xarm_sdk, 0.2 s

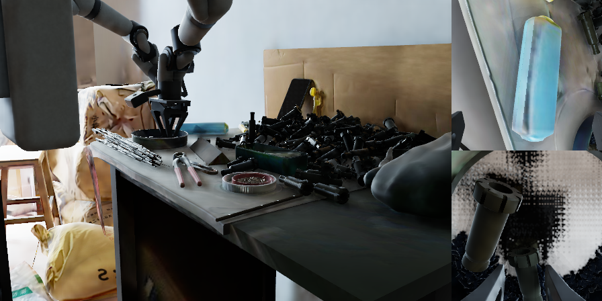R 333 214 24, -4 0 -100, 0 100 0, 28. L 471 383 88, 30 -68 -67, -34 -73 59, 89. Camera -178 -750 210, 57 80 -20, 82 -58 0
right.set_servo_cartesian([333.4, 214.1, 24.0, 180.0, -2.6, 179.9])
right.set_gripper_position(265)
left.set_servo_cartesian([471.1, 383.1, 87.9, 138.4, -26.9, -2.9])
left.set_gripper_position(844)

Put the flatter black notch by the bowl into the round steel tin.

right.set_servo_cartesian([332.8, 211.6, 24.0, 180.2, -2.6, 180.2])
right.set_gripper_position(332)
